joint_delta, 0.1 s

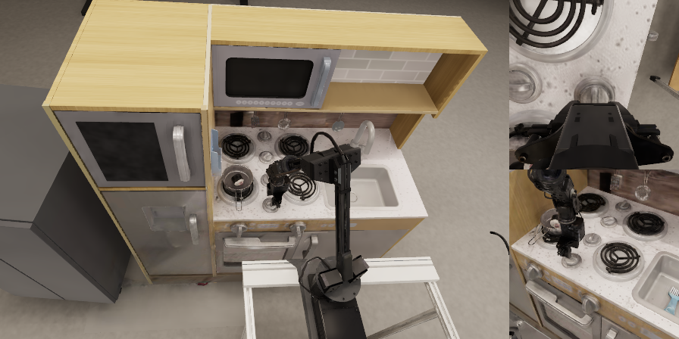R joints 18 30 26 0 33 99, 288 94 112, 0 0 -100, -99 -15 0, 29. Camera -194 257 940, 58 -11 -81, -9 -99 8

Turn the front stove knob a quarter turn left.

R500503498499507496499
